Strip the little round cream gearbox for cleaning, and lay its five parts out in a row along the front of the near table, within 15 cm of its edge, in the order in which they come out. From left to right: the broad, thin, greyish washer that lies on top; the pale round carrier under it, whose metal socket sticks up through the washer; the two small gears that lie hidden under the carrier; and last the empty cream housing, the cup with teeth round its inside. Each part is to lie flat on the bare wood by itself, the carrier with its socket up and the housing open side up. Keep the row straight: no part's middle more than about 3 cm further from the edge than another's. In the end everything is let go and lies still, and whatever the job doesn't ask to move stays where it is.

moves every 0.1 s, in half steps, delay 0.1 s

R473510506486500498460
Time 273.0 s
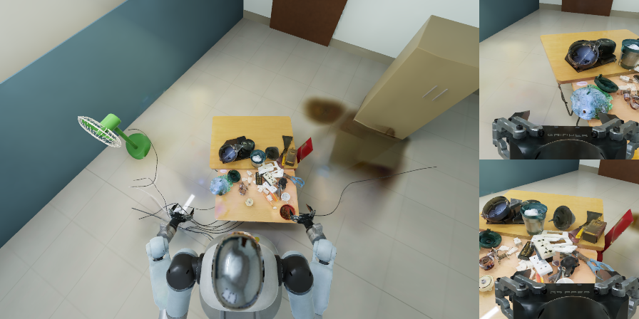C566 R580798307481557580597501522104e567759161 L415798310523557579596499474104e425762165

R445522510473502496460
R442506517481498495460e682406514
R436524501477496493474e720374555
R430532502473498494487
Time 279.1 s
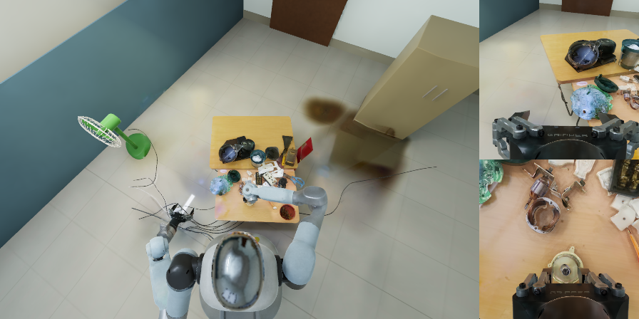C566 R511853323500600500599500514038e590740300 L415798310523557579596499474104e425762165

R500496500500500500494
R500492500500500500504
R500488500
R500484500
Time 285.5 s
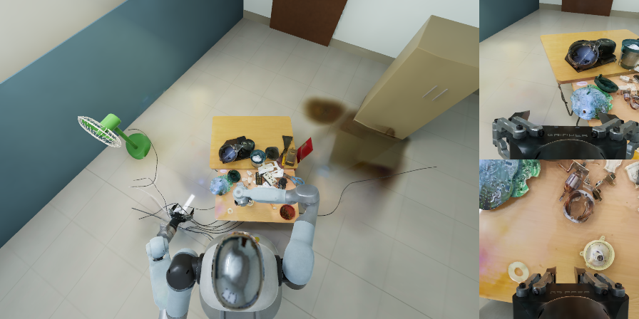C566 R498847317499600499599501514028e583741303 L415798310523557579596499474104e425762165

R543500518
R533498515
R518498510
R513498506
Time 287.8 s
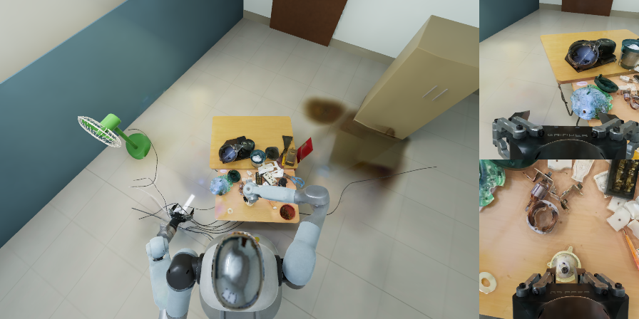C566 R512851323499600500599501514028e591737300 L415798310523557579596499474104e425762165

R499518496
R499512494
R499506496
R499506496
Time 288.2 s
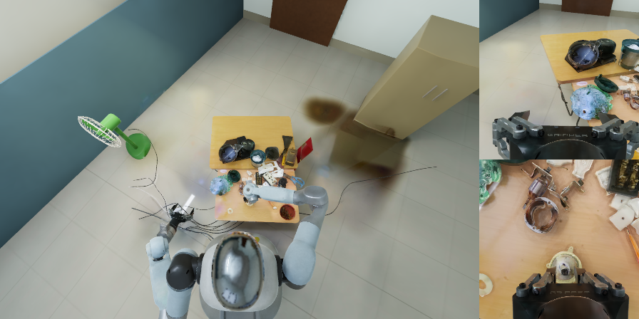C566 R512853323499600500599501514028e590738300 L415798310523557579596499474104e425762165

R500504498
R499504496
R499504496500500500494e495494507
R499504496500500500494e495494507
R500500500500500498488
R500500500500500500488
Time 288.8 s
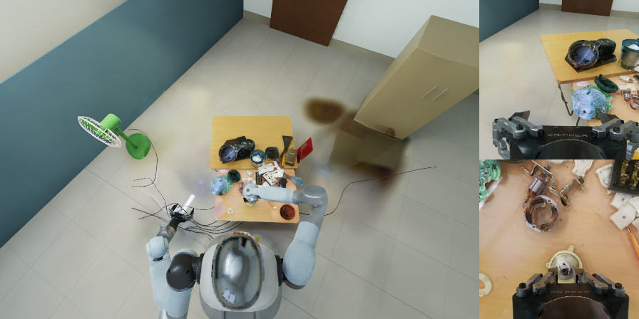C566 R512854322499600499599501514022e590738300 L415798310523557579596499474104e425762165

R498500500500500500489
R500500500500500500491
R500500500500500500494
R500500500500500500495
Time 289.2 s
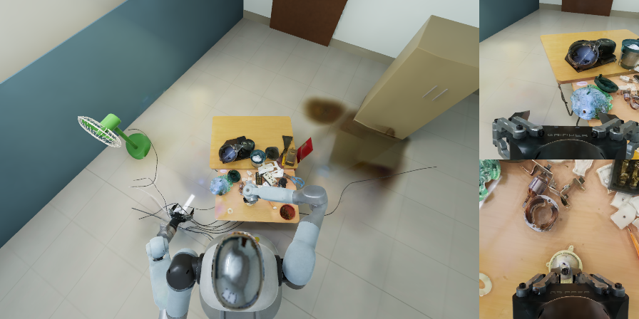C566 R512854322499600499599501514016e590738301 L415798310523557579596499474104e425762165

R500496502500500500504
R501494504
R501490504
R500488502
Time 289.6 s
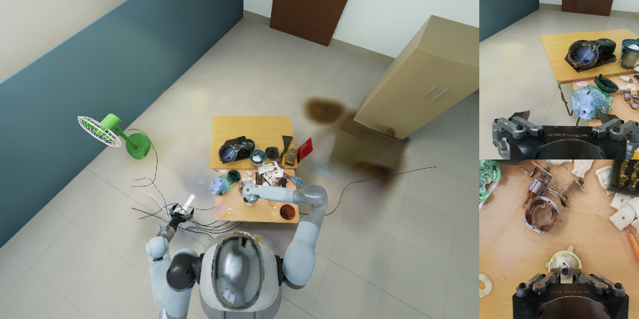C566 R512854322499600499599501514016e590737301 L415798310523557579596499474104e425762165

R500488502
R500488500
R500486500
R498484500
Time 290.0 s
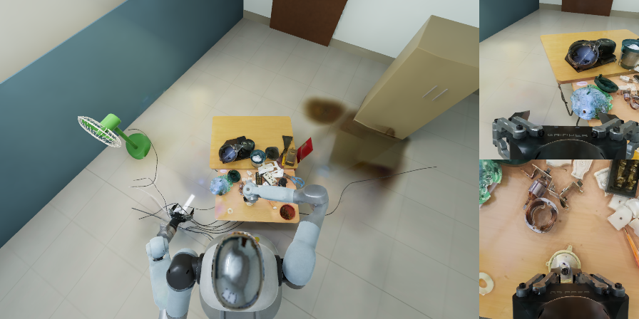C566 R512852323500600499599501514016e590736301 L415798310523557579596499474104e425762165

R500478502
R500472500
R500480502
R498492500
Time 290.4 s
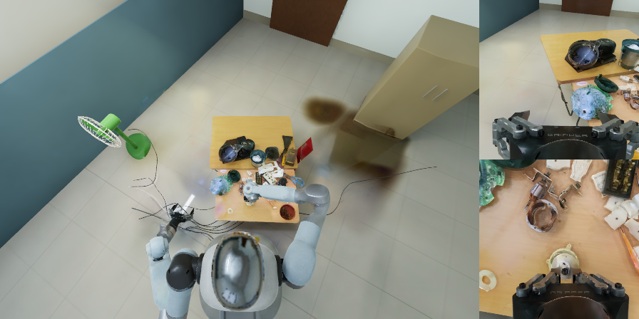C566 R512848323500600499599500514016e591734301 L415798310523557579596499474104e425762165

hold
hold
R477496481
R454494462
R434500447
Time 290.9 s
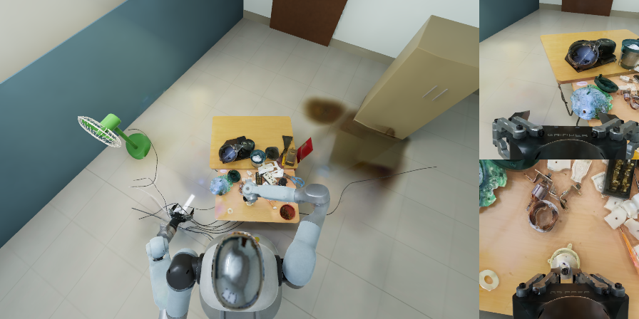C566 R510847321500600500599500513016e590734302 L415798310523557579596499474104e425762165

R440506446
R449508455
R460516463
R470524472
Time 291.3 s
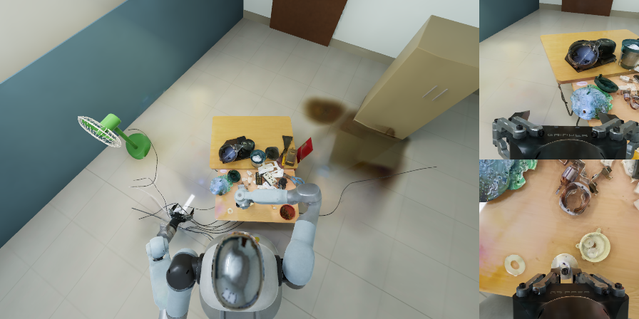C566 R498847313499600500599501514016e583739304 L415798310523557579596499474104e425762165

R479526479
R484520484
R490518489
R495520495
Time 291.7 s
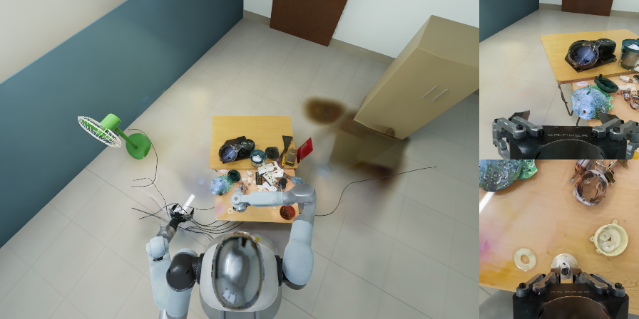C566 R494851309499600499599501514016e579742304 L415798310523557579596499474104e425762165

R497520496
R497516496
R497514496
R499516496
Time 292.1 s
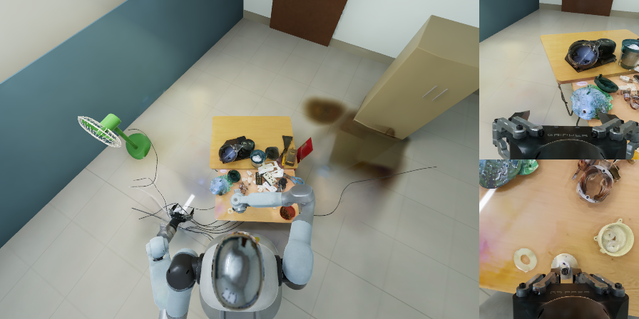C566 R494854308499600499599501514016e577744304 L415798310523557579596499474104e425762165

R499516496
R500510498500500500514
R500506498500500500508
R500504498500500500506
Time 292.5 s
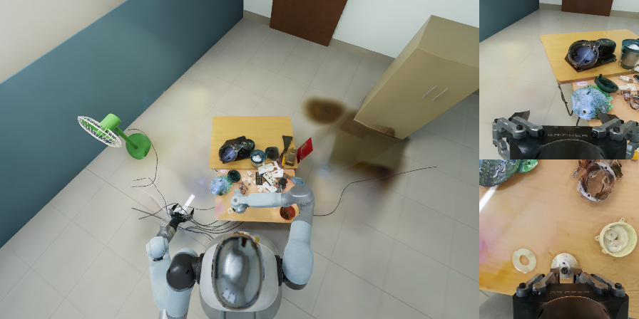C566 R494856308499600500599501514021e577745304 L415798310523557579596499474104e425762165

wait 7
R500494500
R500490500
R500480500
R499470504
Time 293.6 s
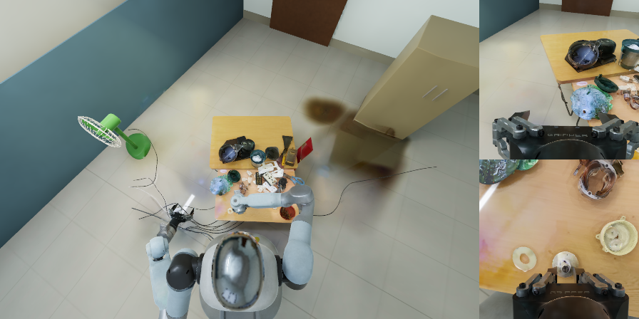C566 R494856307500600499599501514025e577744304 L415798310523557579596499474104e425762165

R517460518500504500500
R535454529500508500500
R550470541502508500500
R546488538502506502500
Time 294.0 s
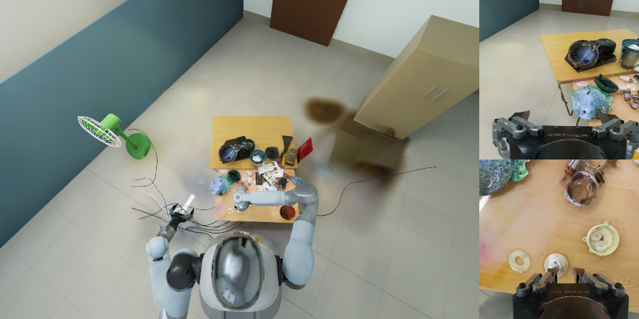C566 R498849311500600499599500511025e582741304 L415798310523557579596499474104e425762165

R543498530500506500500
R534498525
R519496517
R516498516502504500500
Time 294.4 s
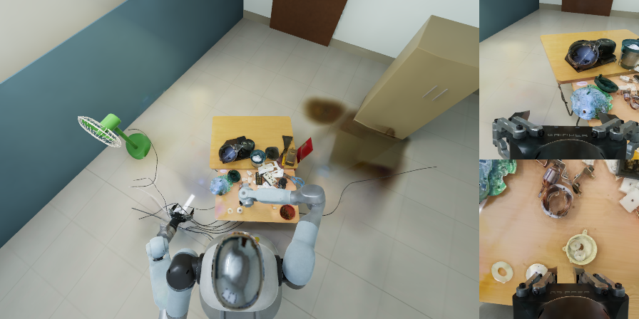C566 R506849316500600499600500508025e588738302 L415798310523557579596499474104e425762165

R516502516
R516504516
R514502514500502500500
R514502510
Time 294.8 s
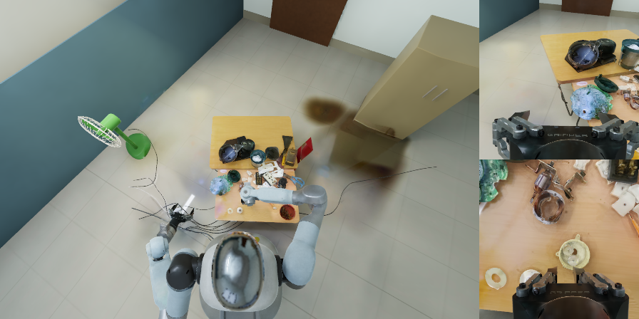C566 R508849318500600500600500506025e589737301 L415798310523557579596499474104e425762165

R514502510500504500500
R514502510
R514502510
R509500509e509508491
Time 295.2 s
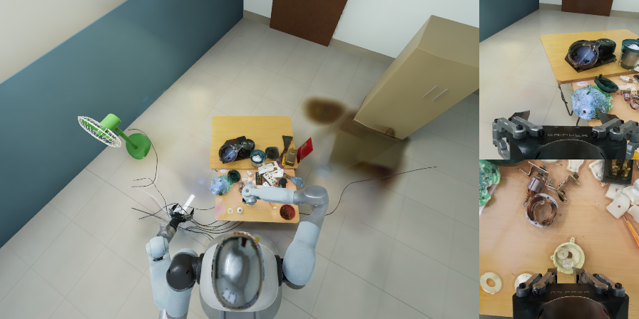C566 R510850320499600499600501505025e591737300 L415798310523557579596499474104e425762165

R505498505e505508493
hold
hold
hold
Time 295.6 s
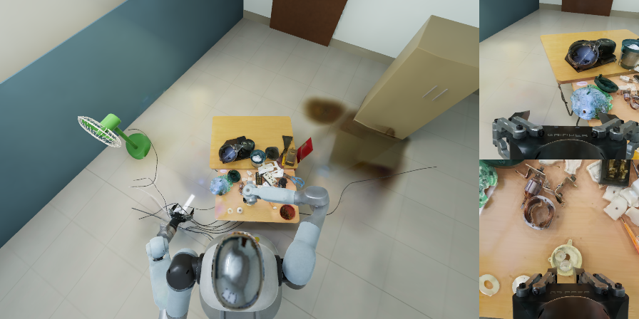C566 R511850320500600500600500504025e591738299 L415798310523557579596499474104e425762165

R502510502
R502520500
R502526500
R500524498
R500520498
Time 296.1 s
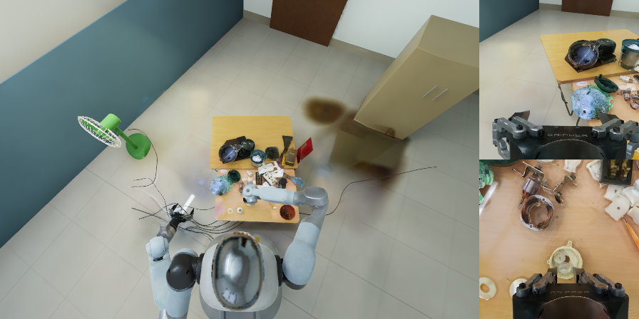C566 R511854321499600500600501504025e591740299 L415798310523557579596499474104e425762165

R500516498
R500510498
R500506500
hold
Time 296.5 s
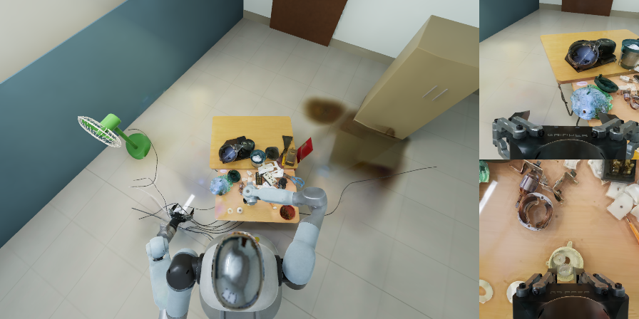C566 R512856321500600500600500504025e590741299 L415798310523557579596499474104e425762165

R500504500e501510494
R500502498500500500494e503508493
R500502498500502500494
R500500502500502500488
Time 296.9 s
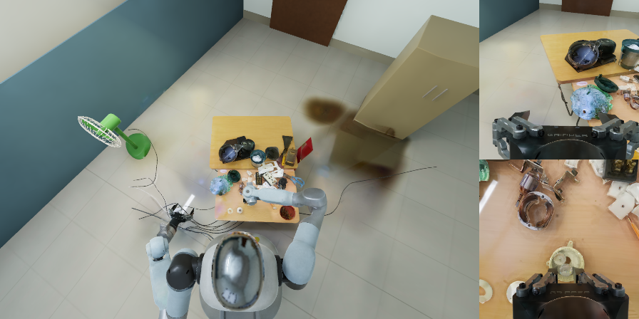C566 R511857320500600500600500504022e590742298 L415798310523557579596499474104e425762165

R500500500500500500489
R500500500500500500491
R500498500500500500494
R500498500500500500494
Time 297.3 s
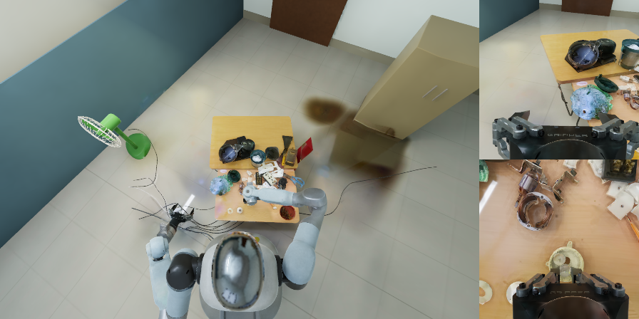C566 R511857320500600500600500504018e590742298 L415798310523557579596499474104e425762165

R500494502500500500504
R500490502
R500482502
R498476502
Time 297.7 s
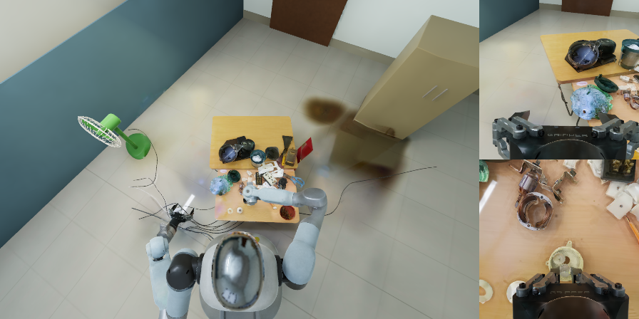C566 R512856320500600499600500504018e591742298 L415798310523557579596499474104e425762165

R498468502
R498462502
R499474504
R499490504
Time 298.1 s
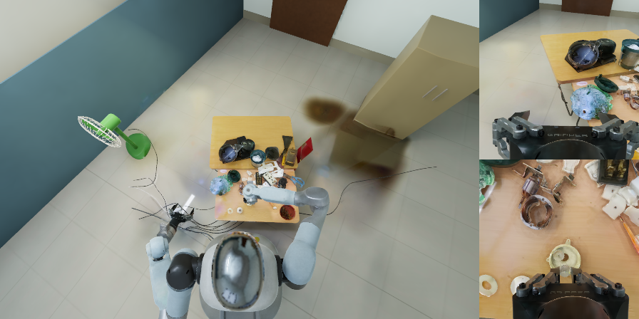C566 R512850320500600499600500504018e592739299 L415798310523557579596499474104e425762165

hold
hold
R491496481500486500500
R484494460500474500500
R476502445500468500500
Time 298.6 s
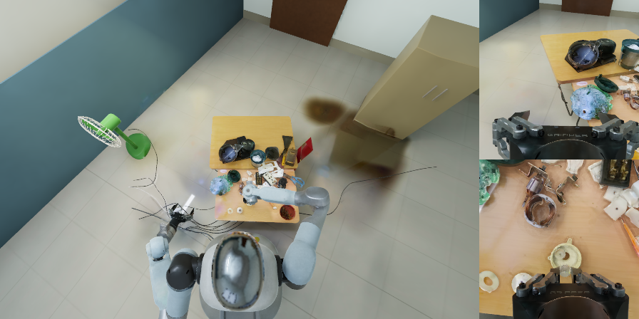C566 R511849319500600500600500510018e592739299 L415798310523557579596499474104e425762165

R476510447500470500500
R482512460498478500500
R490520471498480500500
R493524481500480500500
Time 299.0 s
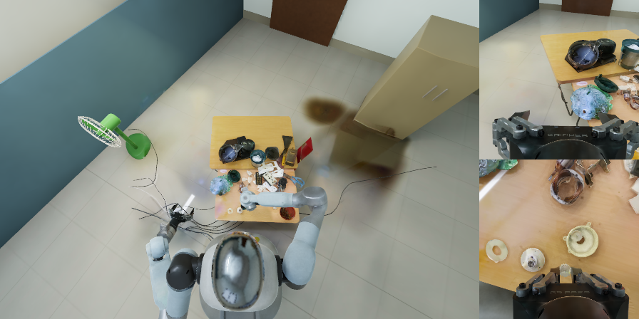C566 R507851310500600500596500528018e590740300 L415798310523557579596499474104e425762165

R495526480498482500500
R498518488498488500500
R499516496500488500500e486486514
R500516498500484500500e483480519
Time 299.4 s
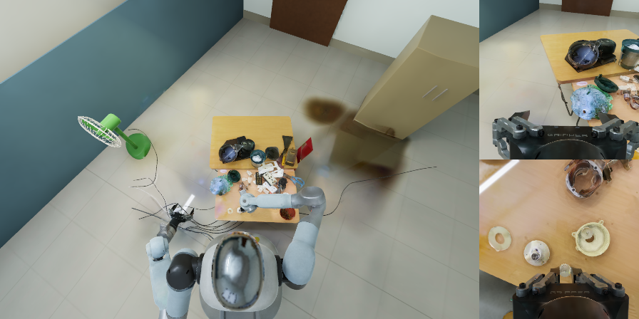C566 R506855307499600499592501539018e588740300 L415798310523557579596499474104e425762165

R503514504502482498500
R503512504502484498500
R500512500500492500500
R500512502e486482514
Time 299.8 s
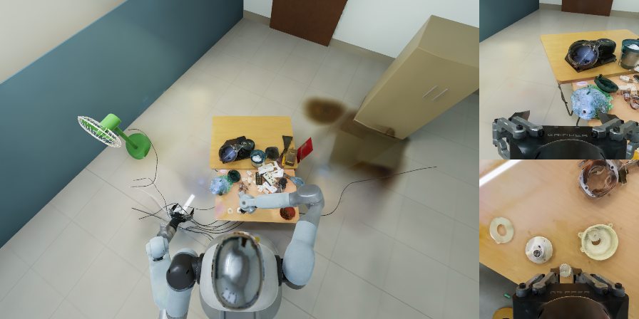C566 R506857307500600499588501548018e586738303 L415798310523557579596499474104e425762165

R502508502500500500514e486482514
R503502504502498498508
R503500504502500500505
hold
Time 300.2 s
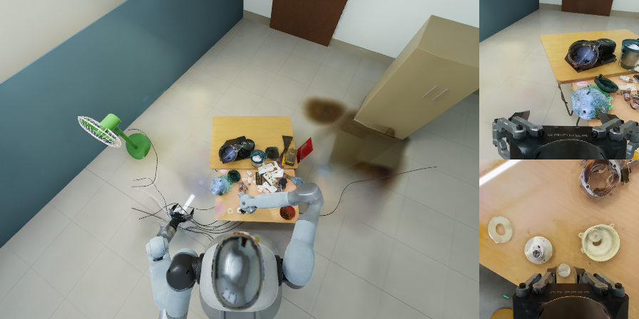C566 R506859307500600499587501549026e584736304 L415798310523557579596499474104e425762165

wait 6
R500496500
R500490500
R500482500
R500474500e494468513
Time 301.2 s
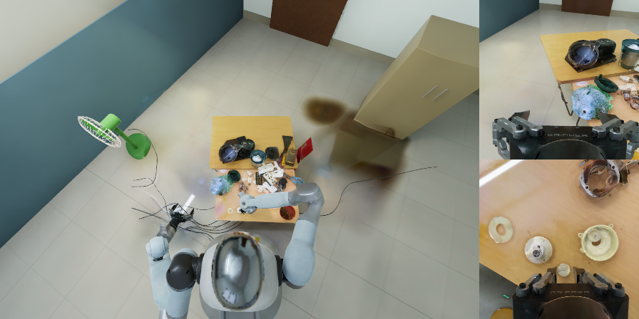C566 R506858307500600500587501549026e584735305 L415798310523557579596499474104e425762165

R499464508500486500500e491450520
R502460516500472500500
R507464533500468500500
R508472543500470500500e485438520
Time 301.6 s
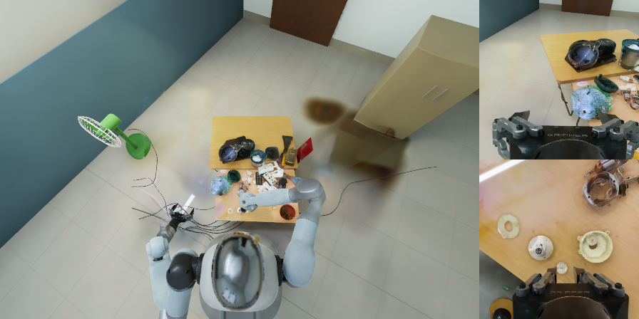C566 R506851309499600499580501560026e583727307 L415798310523557579596499474104e425762165

R510482539502482498500e475440522
R512494539504484497500
R511504533500482498500
R511506533500486498500e472464514
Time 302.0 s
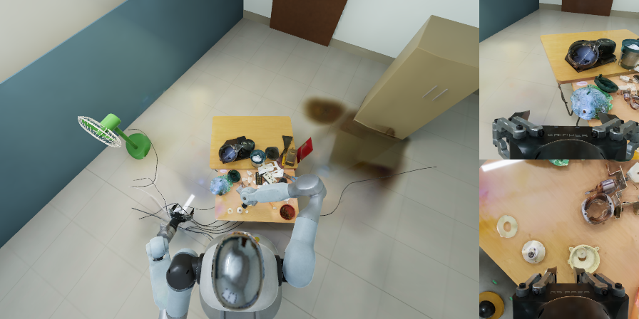C566 R508848316499600499570501572026e580718310 L415798310523557579596499474104e425762165

R506502529502488500500e464456517
R508502527502488498500
R507506519500490498500
R504506516500490500500e467470511
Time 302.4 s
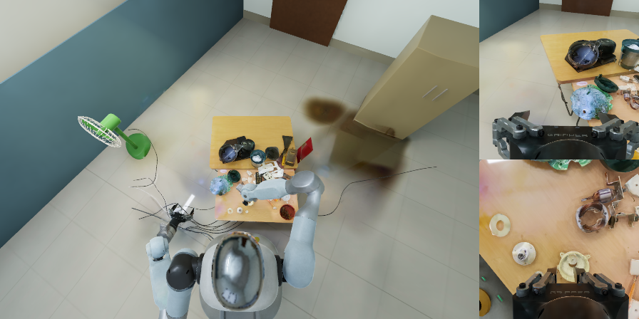C566 R509849320500600499563501578026e576712313 L415798310523557579596499474104e425762165

R504506514500490500500e460462514
R509504521502490498500
R507506519502490498500
R504504512502494498500e467474507
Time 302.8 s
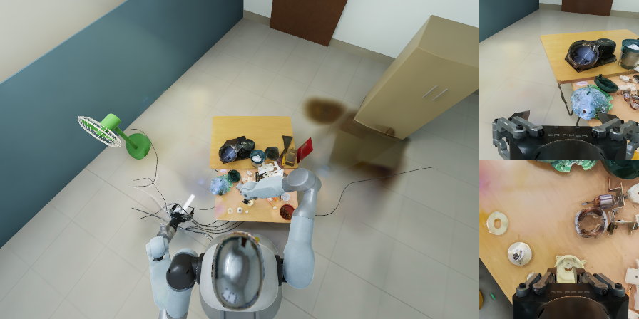C566 R509850323500600499557501582026e570707314 L415798310523557579596499474104e425762165

R501500504e469474507
R503498506
hold
hold
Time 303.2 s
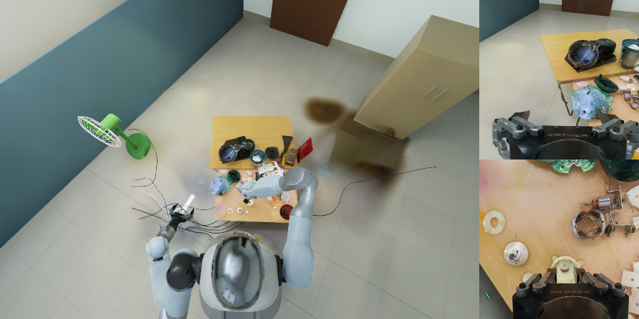C566 R509850324500600500556500583026e567705315 L415798310523557579596499474104e425762165

hold
R500512500
R500522500
R502526498
R502526498e480506505
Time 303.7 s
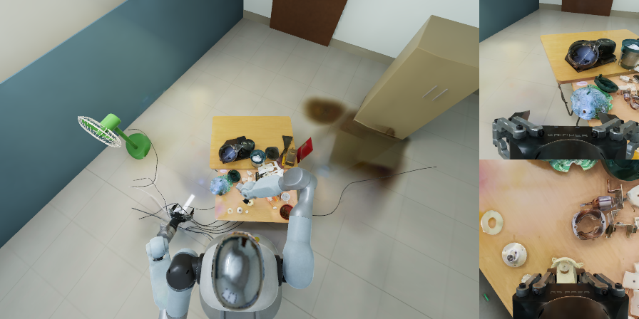C566 R510852324500600500556500583026e566706315 L415798310523557579596499474104e425762165

R500520500e479502505
R502516502
R501510504
R500508498
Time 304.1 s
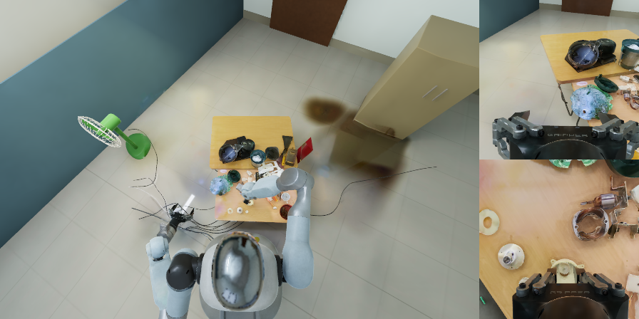C566 R510856324500600500556500583026e563707316 L415798310523557579596499474104e425762165

R500504498
hold
R500504498500500500494
R500502500500500500494
R500502500500500500488
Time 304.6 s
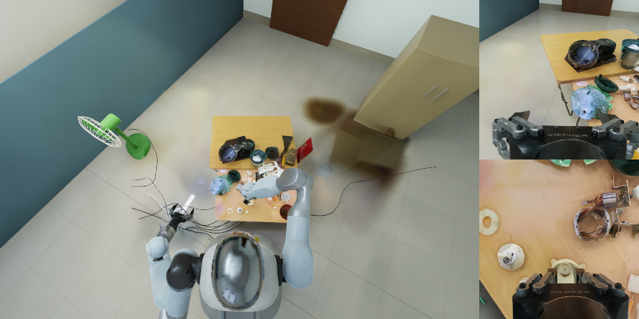C566 R510857324500600499556500583023e563708316 L415798310523557579596499474104e425762165

R500500500500500500489
R500500500500500500490
R500500500500500500491
R500500500500500500494
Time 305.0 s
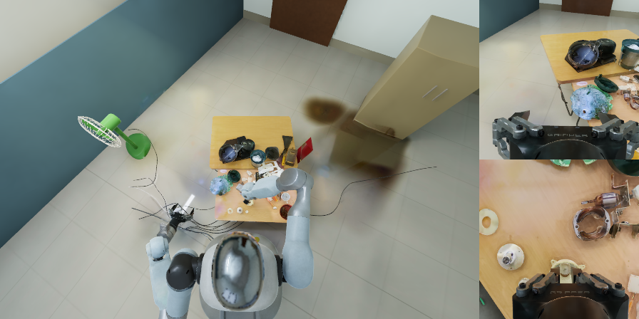C566 R510857324500600500556500583017e563708316 L415798310523557579596499474104e425762165

R500500500500500500494
R500496498500500500504
R502490498
R502482500e498478500
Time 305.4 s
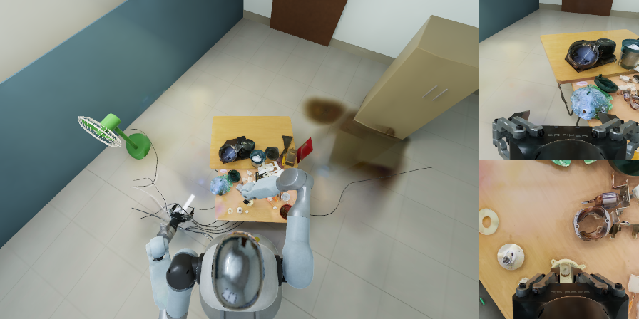C566 R510856324500600499556500583017e563707316 L415798310523557579596499474104e425762165

R503476504e498472500
R500468502
R498462498
R500474502
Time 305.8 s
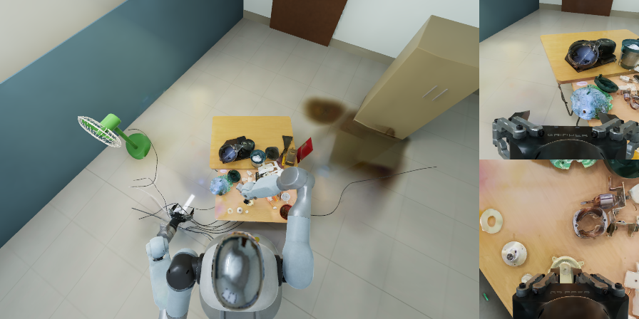C566 R510852324500600499556500583017e563703316 L415798310523557579596499474104e425762165

R498488502
hold
hold
hold
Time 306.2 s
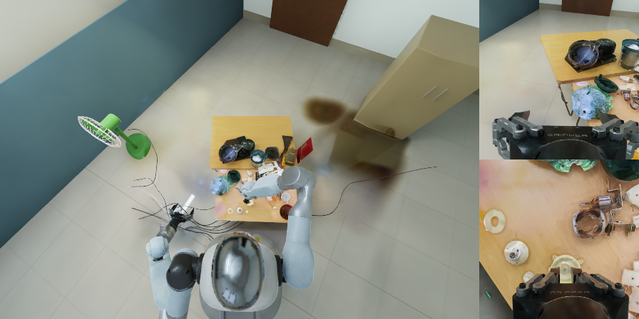C566 R510850324500600500556500583017e564701316 L415798310523557579596499474104e425762165

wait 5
R511498478500512500500
R520496455500524500500
R525502434498526502500
R521508434498522502500
R518512445498516500500
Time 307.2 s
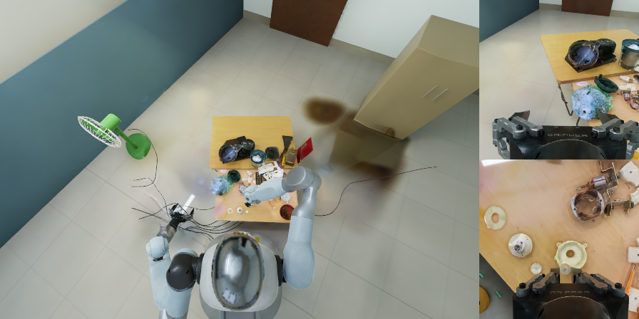C566 R514849316500600501568500573017e569702315 L415798310523557579596499474104e425762165

R512520458498514500500
R510526468498516500500e523538495
R510526472498516498500e525542492
R503520479498512500500
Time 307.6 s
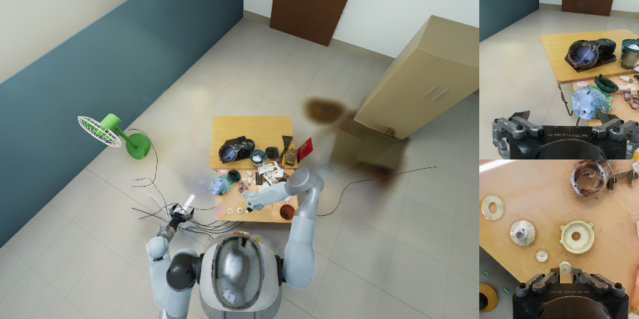C566 R517853309500600500576500565017e573706314 L415798310523557579596499474104e425762165

R498518488498512502500
R501518494500514500500
R502516498500514500500
R499516496500512500500e517528493
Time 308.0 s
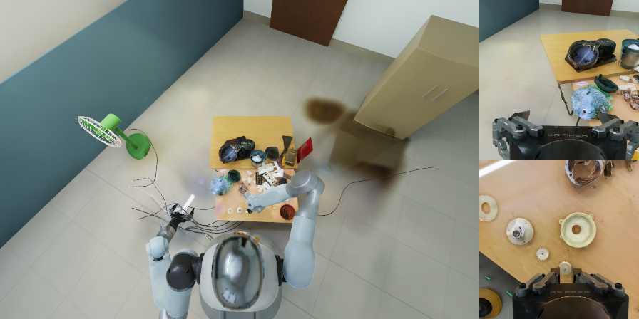C566 R517856307500600499582500558017e576711313 L415798310523557579596499474104e425762165

R502512498500510500500e519528491
R499514496
R498514500
R498510500500500500514
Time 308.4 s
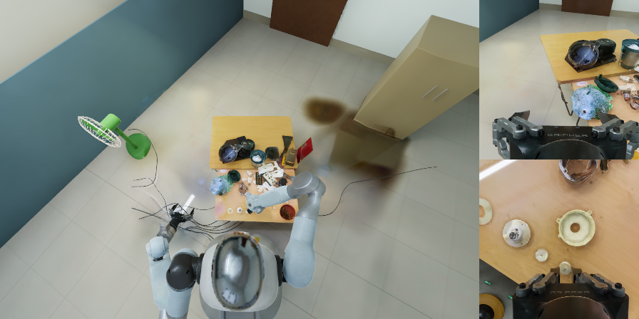C566 R517858307500600499585500553017e578715312 L415798310523557579596499474104e425762165

R498506498500500500508
R498504498500500500505
hold
hold
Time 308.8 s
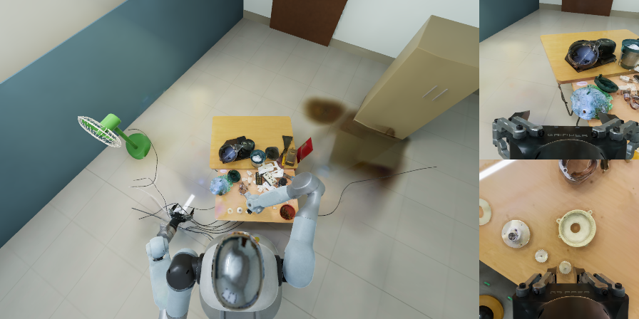C566 R517859307500600499585500553025e577715312 L415798310523557579596499474104e425762165

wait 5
R500494500
R500490500
R500480500
R500472502
R498458512500516502540e527482490
